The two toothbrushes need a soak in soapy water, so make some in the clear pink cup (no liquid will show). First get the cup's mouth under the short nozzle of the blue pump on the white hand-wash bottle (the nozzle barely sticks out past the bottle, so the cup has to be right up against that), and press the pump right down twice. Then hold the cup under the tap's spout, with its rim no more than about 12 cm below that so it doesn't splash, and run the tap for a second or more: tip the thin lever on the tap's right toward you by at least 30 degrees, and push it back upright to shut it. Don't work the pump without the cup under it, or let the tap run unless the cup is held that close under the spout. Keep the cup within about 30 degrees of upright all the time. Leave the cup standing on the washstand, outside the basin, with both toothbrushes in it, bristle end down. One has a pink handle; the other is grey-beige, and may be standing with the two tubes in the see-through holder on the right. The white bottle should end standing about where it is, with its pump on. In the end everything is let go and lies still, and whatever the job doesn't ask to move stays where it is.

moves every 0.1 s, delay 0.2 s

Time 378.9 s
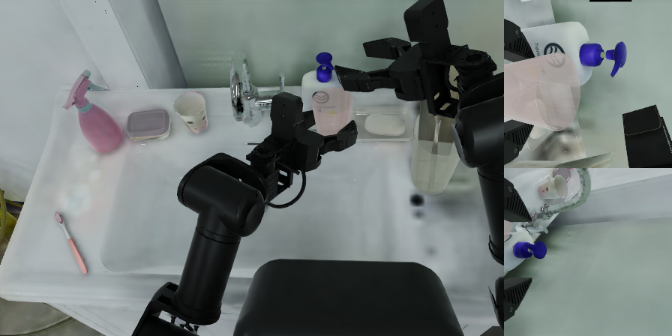C557 R523658404441545567575500566070e575670298 L517692398551547572584490448070e445688287

R478500524500499500460 L502491511491499500490
R479500525500500499460 L501491512491499500490e508484529
R483503522500500499468 L500493508495499499490e497489520
R485504517500500500480e499490509 L495497507
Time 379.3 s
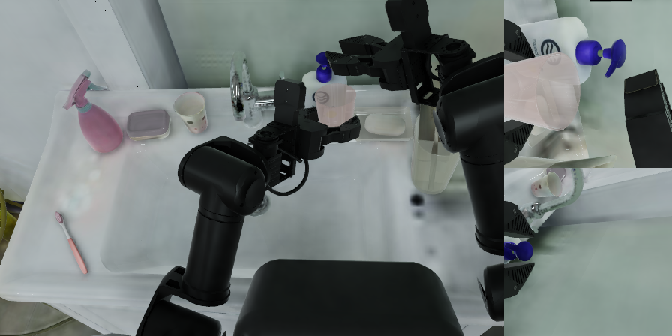C557 R515658413441545567575500566020e572667302 L520691400552556565584482449070e449685293

R494510510e507496502 L496502502
R498513503 L498501501
R501515500 L498500501e486497506
R500515499 L498501501e483496507
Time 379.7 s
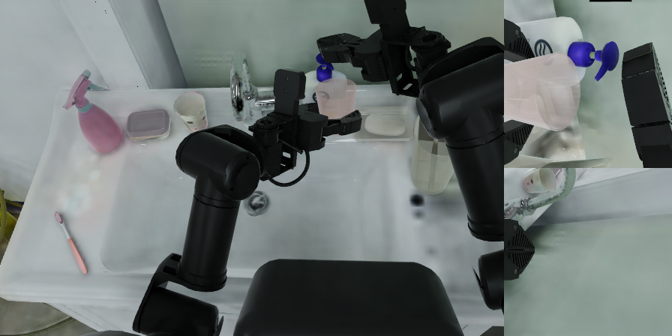C557 R512661418441545567575500566000e571665304 L519690401551556565584481450070e447683297

R501514499 L496502503
R501514498e511502495
R502518497e513502494
R503522496 Le483495508
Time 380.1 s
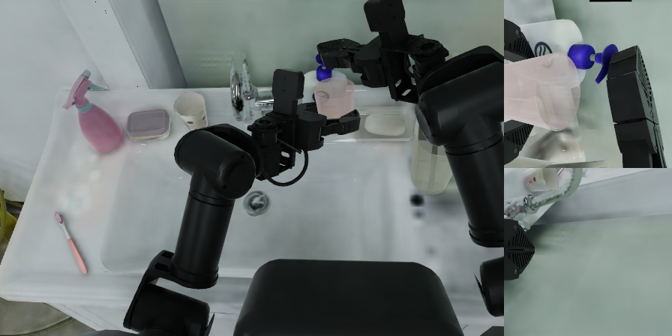C557 R511663418440543568575500566000e572667302 L519690402551556565585482450070e444682298

R502520497 L498500501e483495508
R502517497497500499500 L496501503
R502514498
R501514498
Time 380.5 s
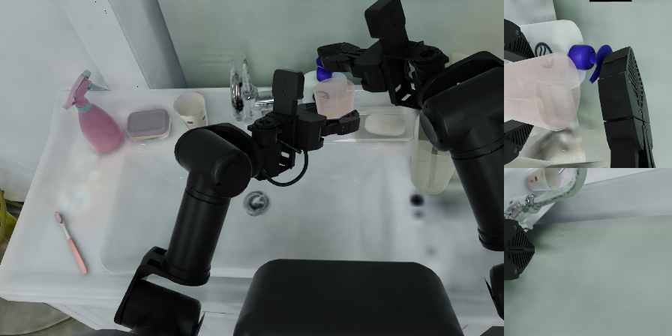C557 R511665417440543568575499567000e575667301 L519690402551556565585482450070e441682299

R501514498497501499500
R502514498497501499500
R501514497497500499500
R501514497497500499500
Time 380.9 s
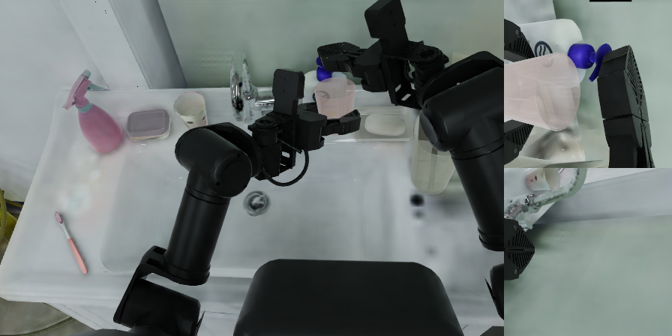C557 R511665418440543568575499566000e575667301 L519690402551556565585482450070e441682299

R502514497497500499500
R502514497497501499500
R502514497497501499500
R501514497497500499500
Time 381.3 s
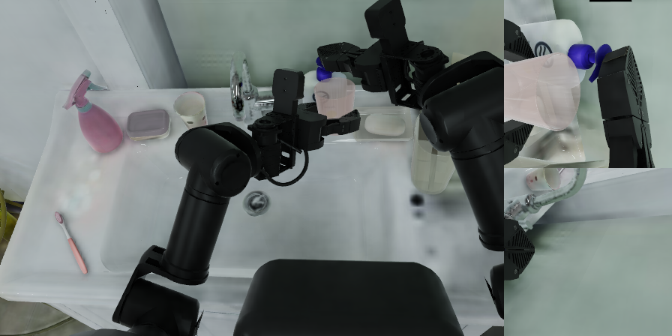C557 R511665417440543568575499567000e575667301 L519690402551556565585482450070e440681299

R501514497497500499500
R502514498497500499500
R501506498497501499500
R501499499497501499500
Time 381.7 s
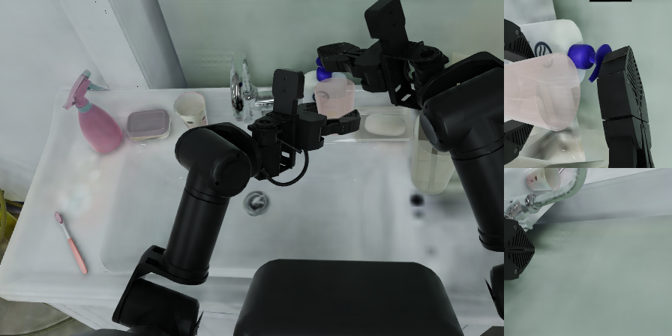C557 R511665417440543568574499567000e575667301 L519690402551556565585482450070e440681299

R500492499
R500486500
R500492500e505492506
R499495501e506495503
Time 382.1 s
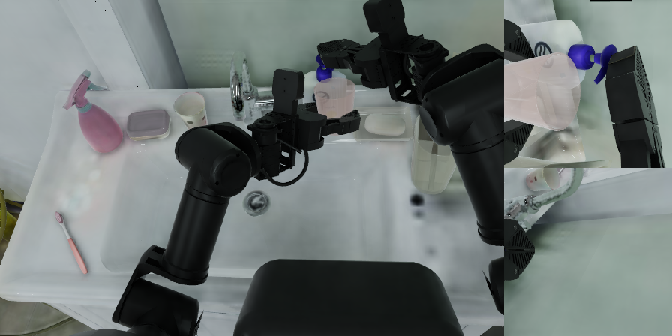C557 R512663417441546567575500566000e575665303 L519690402551556565585482450070e440681299

R502504500
R500508499
R500511499
R500512499
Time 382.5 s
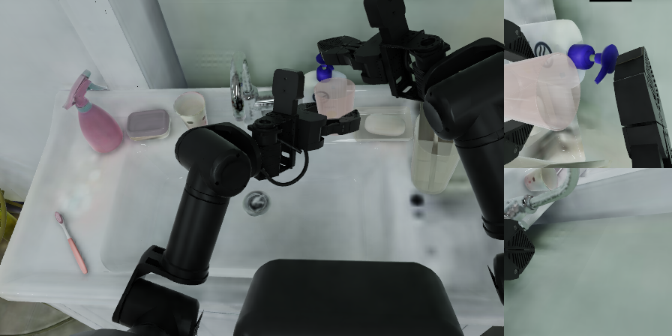C557 R512662417441545567575500566000e576664304 L519690402551556565585482450070e440681299

R501512499
R501515498e509501496
R502518497e510501495
R502522497
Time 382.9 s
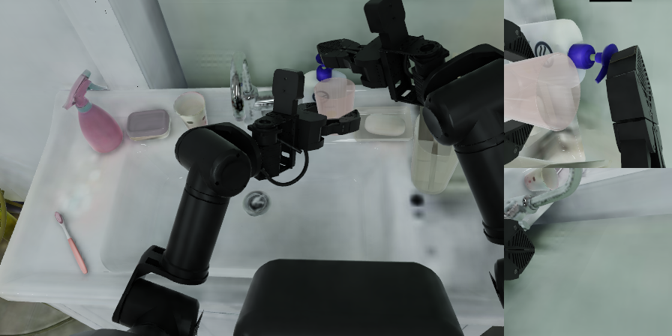C557 R511663418441543568575499566000e577665303 L519690402551556565585482450070e440681299

R502519497
R502517497497500499500
R502514497
R501514497497500499500
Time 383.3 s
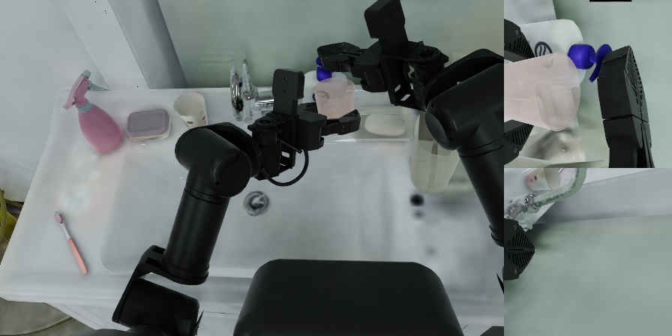C557 R511665417440543568575499566000e579665302 L519690402551556565585482450070e440681299

R501514498497500499500
R501513498497500499500
R502513497497500499500
R502514497497500499500
R501514497497501499500
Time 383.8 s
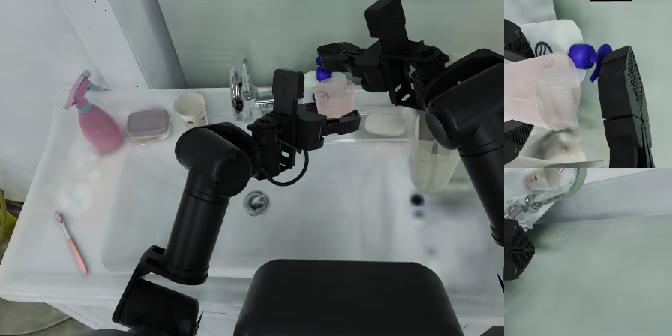C557 R511665417440543568575499567000e579665302 L519690402551556565585482450070e440681299

R501513497497501499500
R501513497497500499500
R501513497497500499500
R502514497497500499500
R502514497
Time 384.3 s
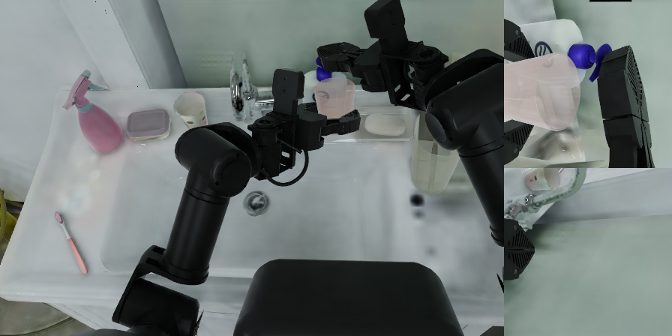C557 R511665417440543568575499566000e579665302 L519690402551556565585482450070e440681299

R501508498
R501503498
R501499499
R500495500 Le486495507
R500493500 L495509491505500501490e470503492
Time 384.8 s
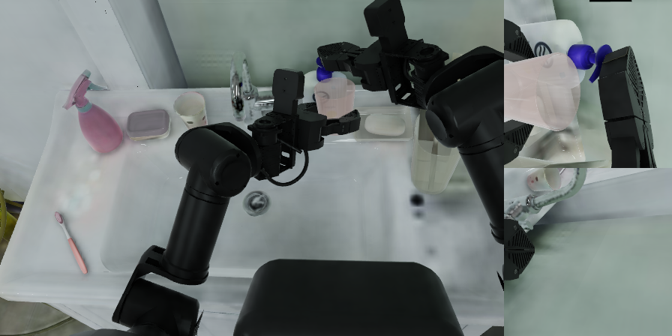C557 R511664417440544567575500567000e579664303 L519690402551556565585482450070e438682298

R500493500 L488518484510500502490
R492485496497508500526e486494510 L485525476509501500490
R484479491494515499526e464494515 L478524480508500500490
R471486486492517500522 L464522487506499501490
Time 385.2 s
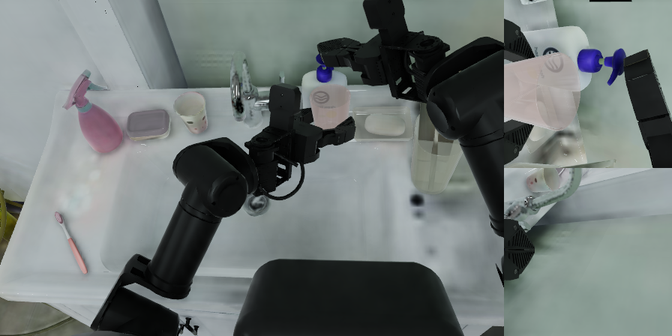C557 R512662417446548569579501561003e574662305 L515694398550549571585488449070e428683292

R468498488491520501509 L456522491504499500490
R467515490490521501500 L450520497504497500490
R474525493488526499500 L449520497504497500490
R469538496485529498500e491477515 L450519496504497500490
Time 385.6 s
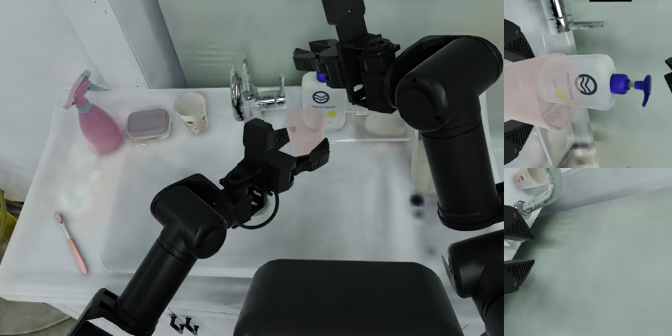C557 R503660414463554575591505541025e560659309 L498702394548543577586494449070e414685279

R469549499483531497500e489468520 L448520497504497500490e476495468
R481553507485524496500e491465520 L452520497504497500490e482496471
R493543516492514495500 L455519498503496500490
R501524519498506496500 L473511499
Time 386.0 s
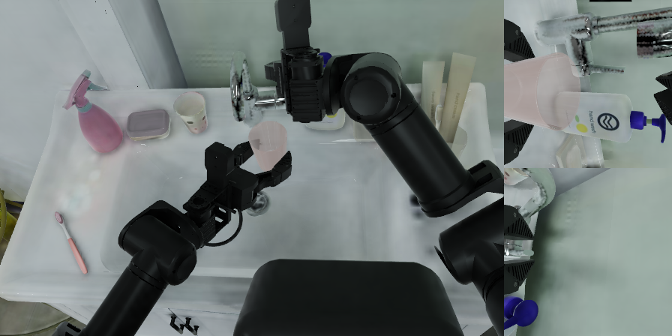C557 R491674414488568573599509508025e557652314 L479709392546537581587499451070e404683268

R499515516 L489504500
R499513515 L499498500
R500514515
R500508508
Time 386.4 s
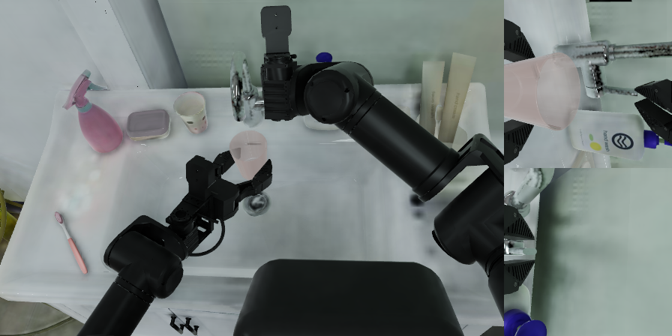C557 R491682421493569572600507503025e555644318 L473712392544537582588500453070e402682264

R501501503
hold
hold
R498500499
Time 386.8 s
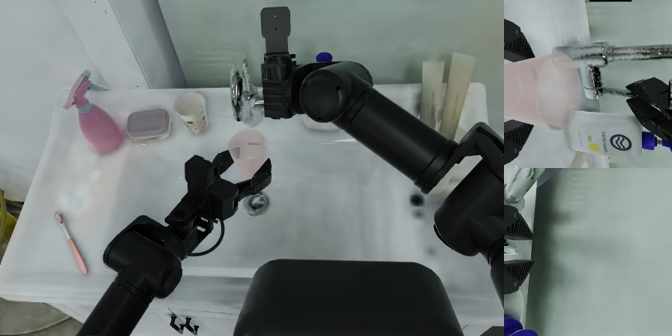C557 R491684423494569572600505503025e554641319 L472711392544536582588499453070e401682264

R498500499
R498500499
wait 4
R500501501500500500481
R501501502500500500481
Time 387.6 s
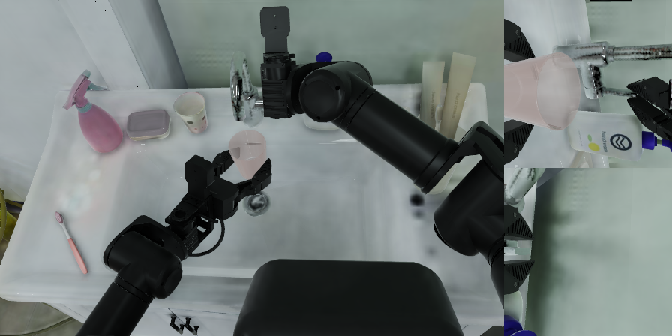C557 R491684423494569572600506503025e554641319 L473711392544536582588499453070e401682264

R502501501500500500486
R500499500
R499499496502500500500
R499500492504500500500e515504499
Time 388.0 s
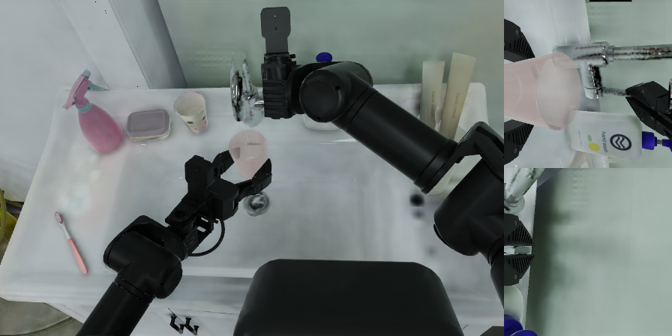C557 R491684423494569572600506503011e555641319 L473711392544536582588499453070e401682264

R499502486506500500504e520510496
R499503482507499499500
R498507481508499499500
R498509481508499499500
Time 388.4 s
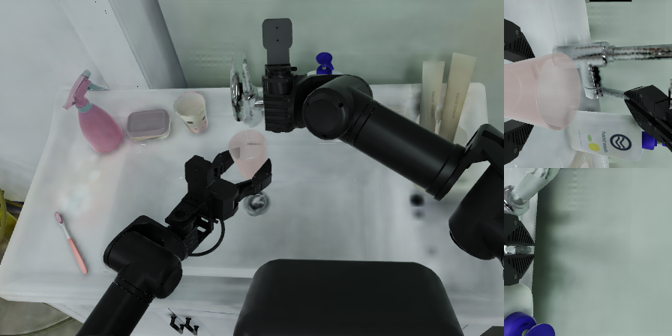C557 R491685420494565576600506502010e560644318 L473711392544536582588499453070e401682264

R498512481507500499500
R498515482506500500500
R498516485505499500500
R498516487504499499500
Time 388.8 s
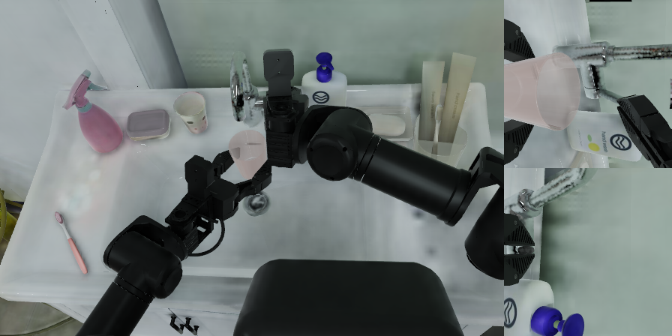C557 R491687413495554584600506502010e565652313 L473711392544536582588499453070e401682264

R499514490
R499513492500499499500e504501499
R499507498498499499500e502495503
R499503501496499499500
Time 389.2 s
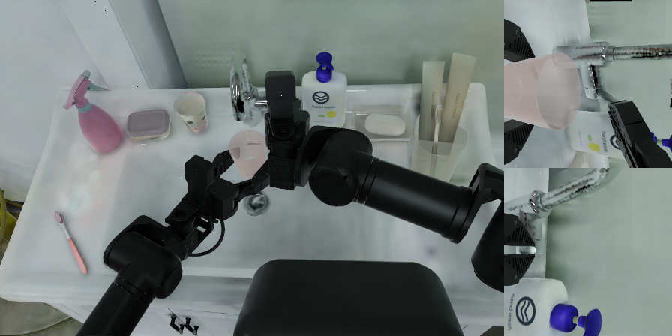C557 R491689410495549587600507502010e567656311 L473711392544536582588499453070e401682264

R499502501497499499500
R499503501
R499503500
R499503500
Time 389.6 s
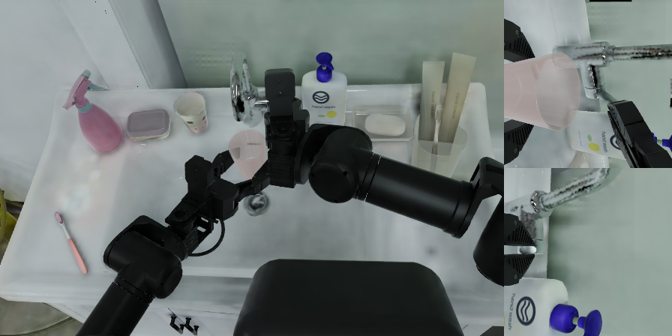C557 R491689410495552585600506503010e567654313 L473711392544536582588499453070e401682264

R499503500
R499503500
R499503500
R499503500
R499503500
R499503500
R499503500
R499503500
R499503500
R499503500
R499503500
R499502501
R499502501
R499499504497499500500
R499497506495499500500
R500493511494499500500
R500491515494500501500
R500490518494500501500
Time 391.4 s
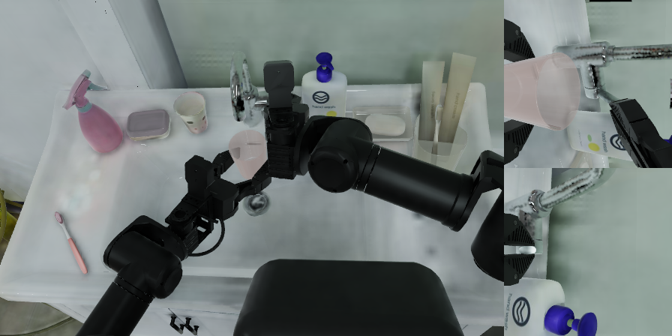C557 R491688412495557582600505503010e566650314 L473711392544536582588499453070e401682264

R500490519494500500500e489474512
R500491520494500500500e487472512
R500492521494499500500
R500494518495499500500
